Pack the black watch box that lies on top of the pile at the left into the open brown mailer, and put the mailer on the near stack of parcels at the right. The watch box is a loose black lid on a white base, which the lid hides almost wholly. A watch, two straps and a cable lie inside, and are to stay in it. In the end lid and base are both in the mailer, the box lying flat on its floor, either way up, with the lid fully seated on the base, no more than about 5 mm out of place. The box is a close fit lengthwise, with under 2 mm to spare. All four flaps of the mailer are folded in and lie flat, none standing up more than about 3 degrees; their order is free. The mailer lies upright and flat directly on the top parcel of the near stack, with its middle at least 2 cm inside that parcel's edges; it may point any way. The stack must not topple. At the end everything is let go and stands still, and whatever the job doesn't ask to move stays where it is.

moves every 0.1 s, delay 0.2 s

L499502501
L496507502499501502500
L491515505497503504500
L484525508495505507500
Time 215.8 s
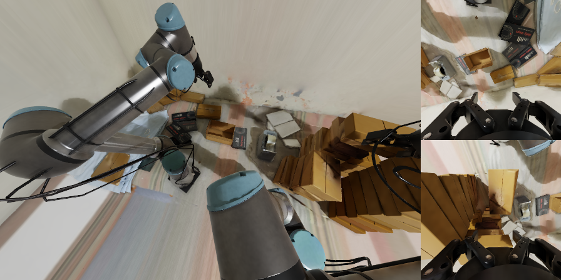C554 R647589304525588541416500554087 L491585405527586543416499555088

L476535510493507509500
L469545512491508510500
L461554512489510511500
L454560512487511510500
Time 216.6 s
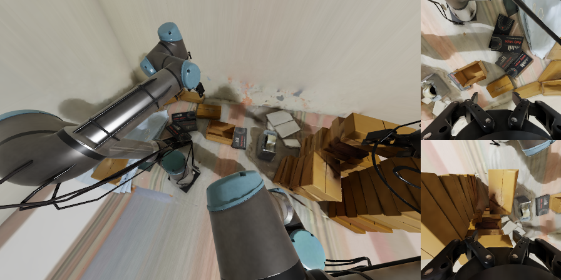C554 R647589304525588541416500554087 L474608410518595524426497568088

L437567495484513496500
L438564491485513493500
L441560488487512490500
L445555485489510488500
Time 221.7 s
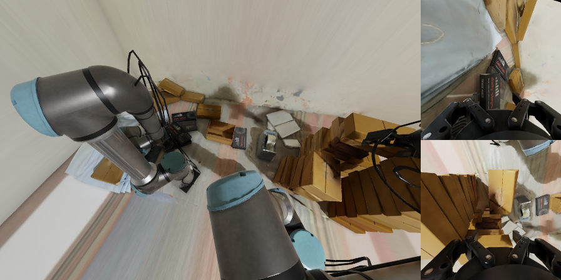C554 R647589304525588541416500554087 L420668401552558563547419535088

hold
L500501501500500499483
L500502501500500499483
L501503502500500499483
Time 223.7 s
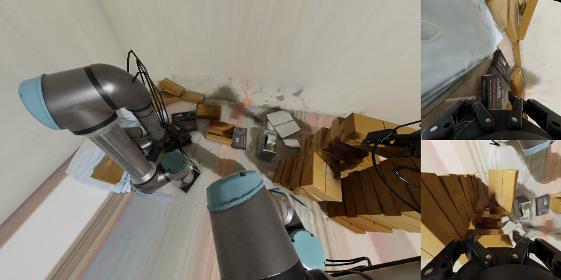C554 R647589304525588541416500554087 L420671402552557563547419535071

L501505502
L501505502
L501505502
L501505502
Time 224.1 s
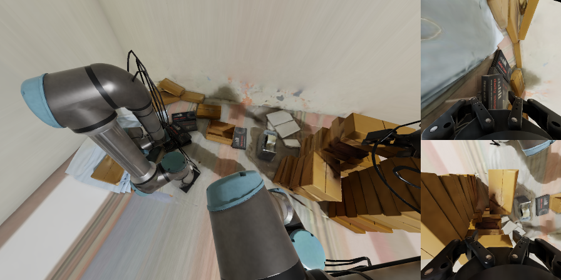C554 R647589304525588541416500554087 L420671403552557563547419535071

L501504502
L501504502500500500492
L501504502500500500492
L501505502500500500492
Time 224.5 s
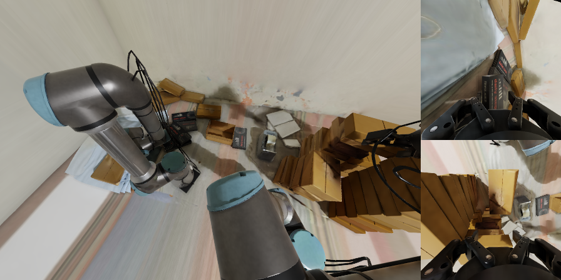C554 R647589304525588541416500554087 L420672403552557563547419535071

L501505502
L501505502
L502505502
L502505502
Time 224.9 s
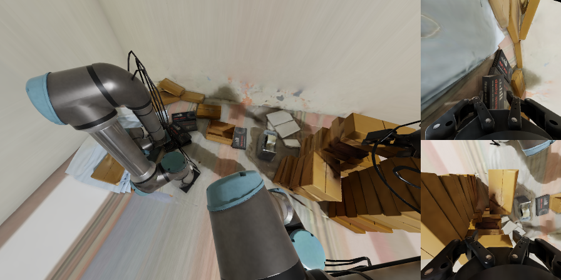C554 R647589304525588541416500554087 L420673404552557563547419534063

L502505502
L502505502
L502504502
L502504502
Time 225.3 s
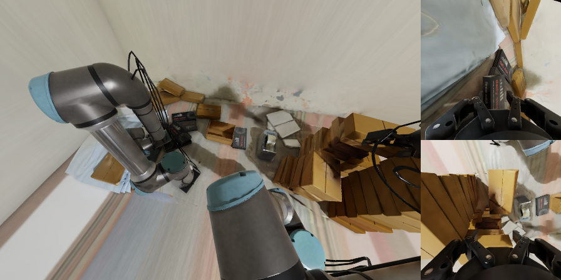C554 R647589304525588541416500554087 L421674404552557563547419534063

L502504502
L502505502
L501505502
L501505502
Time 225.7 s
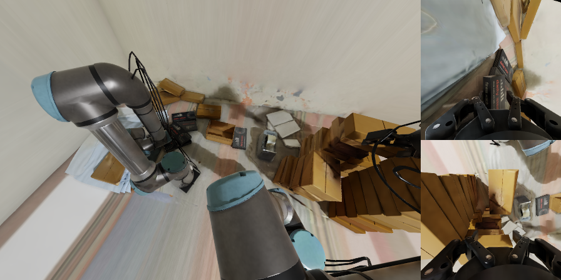C554 R647589304525588541416500554087 L421675405552557563547419534063

L502504502
L502504503
L502503503
L503503503
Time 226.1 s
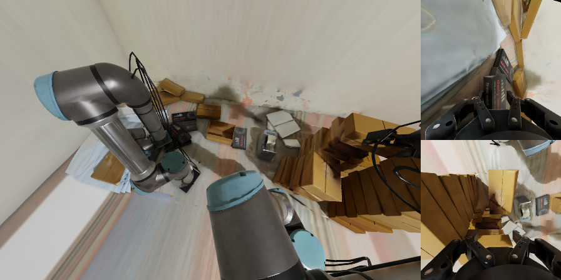C554 R647589304525588541416500554087 L421676405552557563547419534063

L503503503
L503503503
L503503503
L503503503
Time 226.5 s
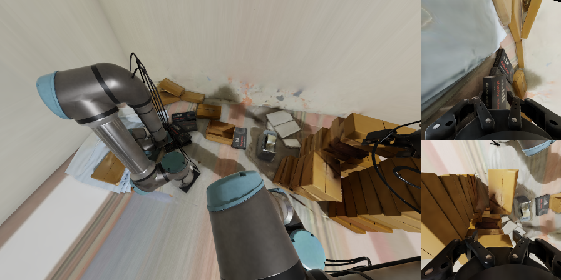C554 R647589304525588541416500554087 L422676406552557563547419534063

L503503503
L503504503
L503504503
L503504503
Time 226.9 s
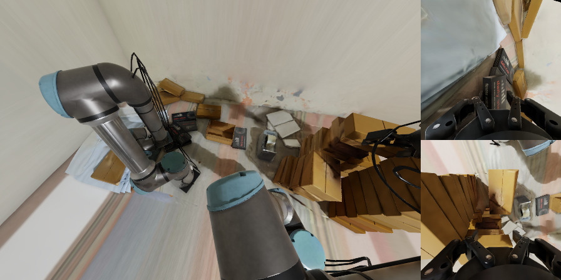C554 R647589304525588541416500554087 L423676406552557563547419534063

L502503503
L502503503
L502503503
L503503503
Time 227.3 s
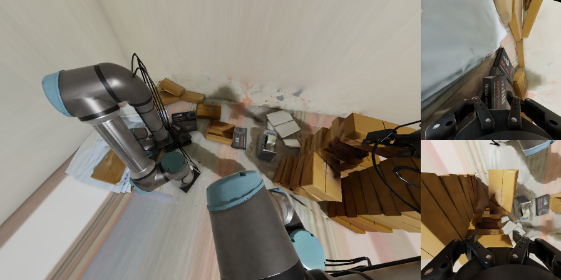C554 R647589304525588541416500554087 L423677407552557563547419534063

L503503503
L503503503
L502503503
L501502502
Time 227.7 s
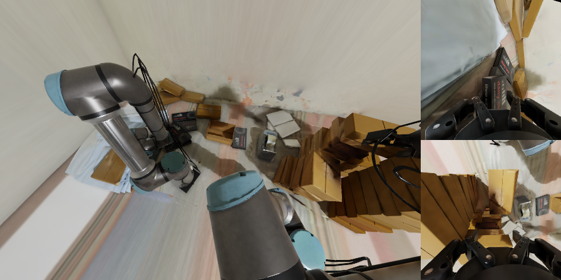C554 R647589304525588541416500554087 L424678408552557563547419534063

L501502501
hold
hold
L502496501
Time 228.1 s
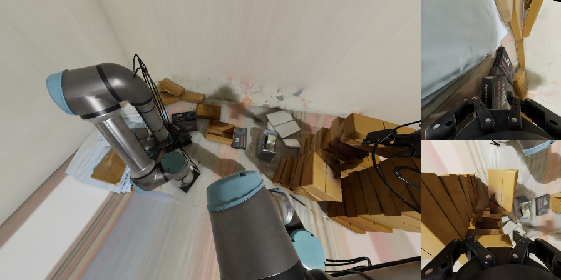C554 R647589304525588541416500554087 L424678408552557563547419534063

L503491502
L503486501
L503483500
L502483499500500500492
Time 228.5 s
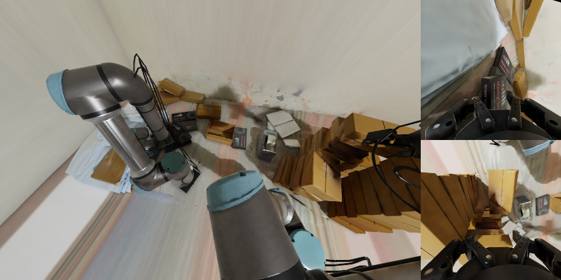C554 R647589304525588541416500554087 L425676408552557563547419535063

L502483499500500500492
L502485499500500500482
L502486499500500500482
L502488499500500500474
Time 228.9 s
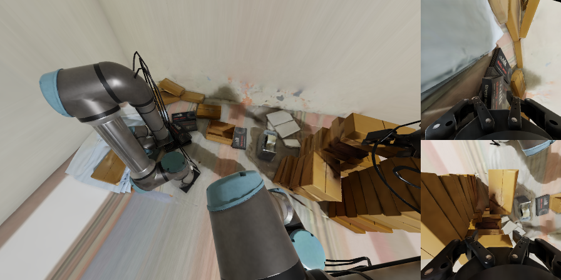C554 R647589304525588541416500554087 L425673408552557563547419535059

L502490499500500500478
L502492500500500500466
L502493500500500500471
L503493501500500500462
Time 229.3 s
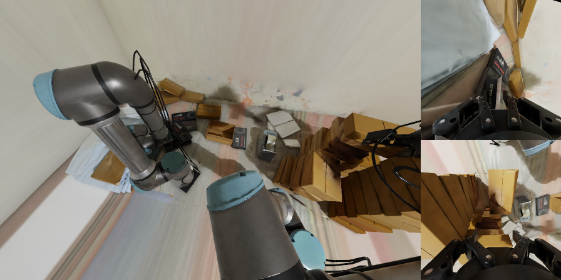C554 R647589304525588541416500554087 L425670408552557563547419535039

L503493502500500500468
L503494502500500499474
L503495501500500499475
L503486501498498501476
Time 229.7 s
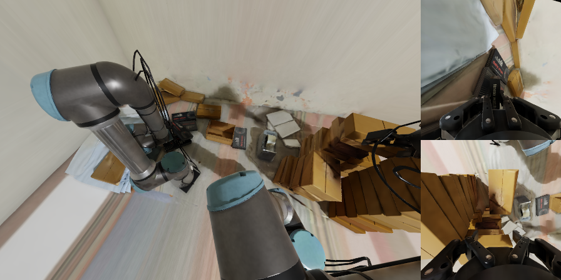C554 R647589304525588541416500554087 L426669409552557563547419535025

L504477501496497503476
L505459500493494505490
L507444499490491508490
L517435497486489510490
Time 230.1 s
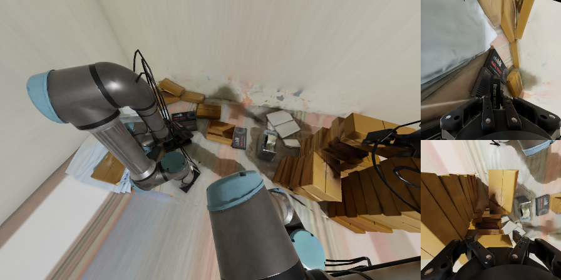C554 R647589304525588541416500554087 L427665409551559563548420537024

L526431496483486512490
L540436494481485513490
L550442492480484514490
L557448491480483515490
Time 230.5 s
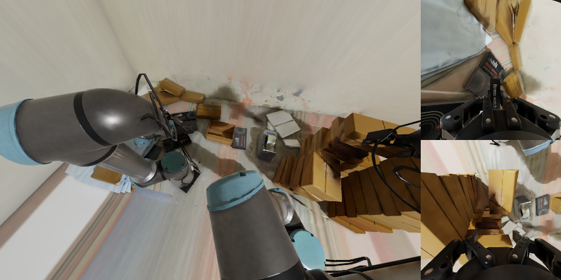C554 R647589304525588541416500554087 L433649409537573557550432554024

L561451490480483515490
L562453490480483515490
L563453490481483515490
L563453491481483515490
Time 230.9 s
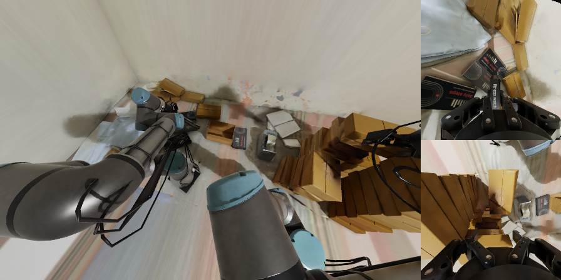C554 R647589304525588541416500554087 L446639408522585548549448570024

L563453491481483516490
L564453491480484516490
L564454491480484516490
L562456492480484515490
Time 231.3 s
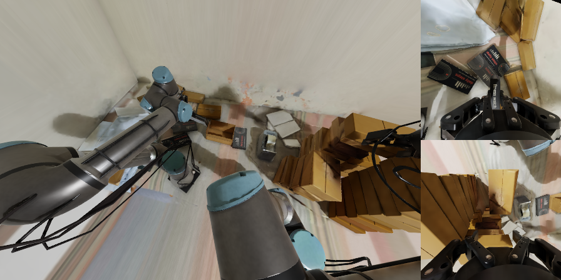C554 R647589304525588541416500554087 L461628406506594534543467584024

L560458492481485515490
L551465493484487512490
L542471494486489510490
L529480495491493507490
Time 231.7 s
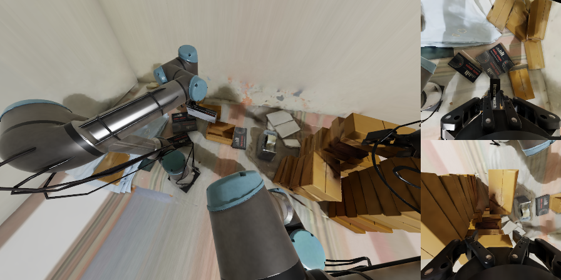C554 R647589304525588541416500554087 L476618404490598518535486593024

L518488497494495504490
L509493498497497503490
L504496499
L502498499
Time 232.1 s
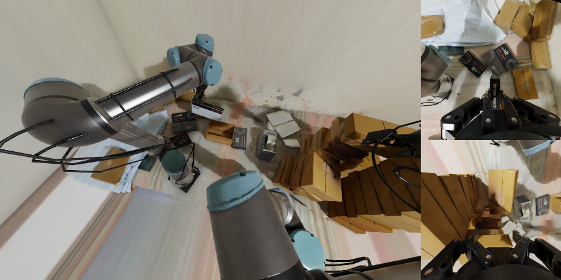C554 R647589304525588541416500554087 L483613403484598510529495595024

hold
hold
hold
hold
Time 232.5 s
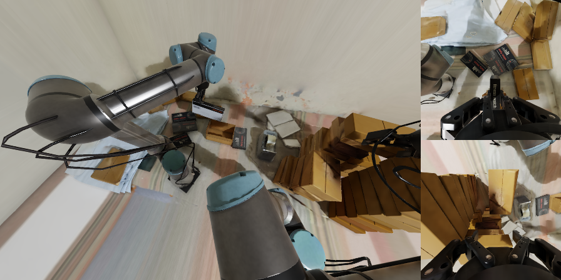C554 R647589304525588541416500554087 L483613403483598509529496596024

hold
L515512501498499500490
L548539501495497502490
L579567496492494505490
L586576492491494506490
L568563492493495505490
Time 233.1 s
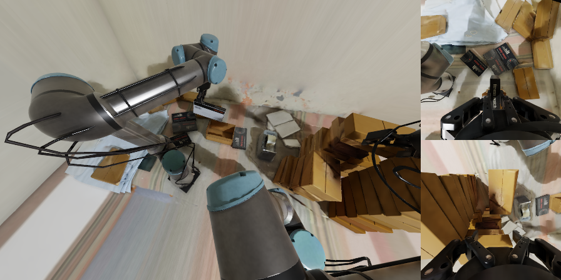C554 R647589304525588541416500554087 L492620403481598506527499596024

L545543492495496504490
L524525495497498502490
L512513497
L505507498
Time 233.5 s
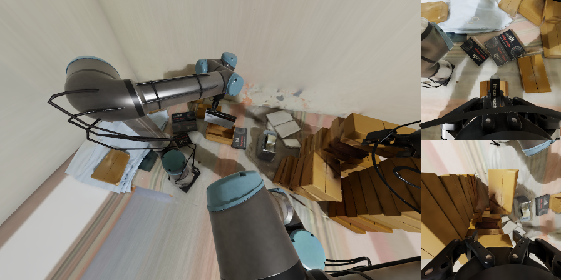C554 R647589304525588541416500554087 L505631402478597501523505597024

L502504499
L501502499
hold
hold
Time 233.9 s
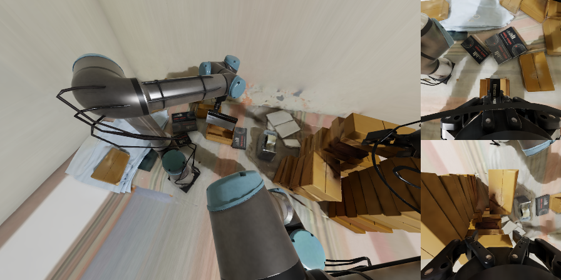C554 R647589304525588541416500554087 L507633401477597500523506597024

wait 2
L499505501
L499511502
L499517503
L499521503
L499523503500499501490
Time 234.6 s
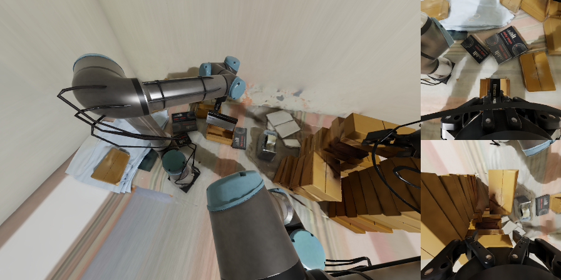C554 R647589304525588541416500554087 L507635401477597500523506597024

L499521503
L504516501
L510512500
L516509498
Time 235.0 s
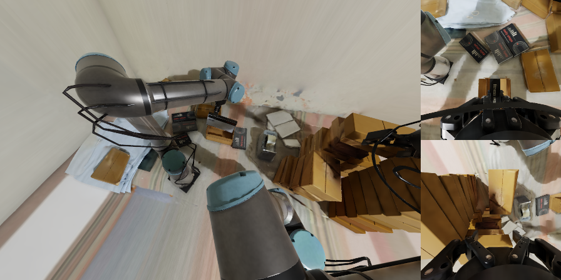C554 R647589304525588541416500554087 L507640402477597499522506597024

L520507496
L520505496
L513508498500500497490
L505512500499500494490
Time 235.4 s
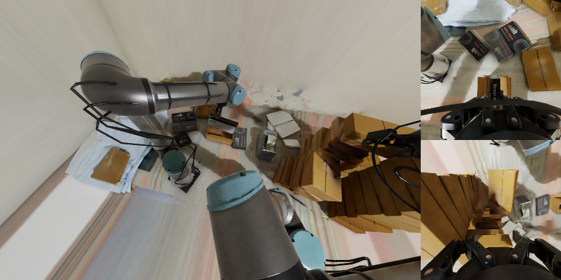C554 R647589304525588541416500554087 L510642401476597499522506597024

L498516502499500492490
L492519503498500490490
L492516503498500491490
L492517503498500494490
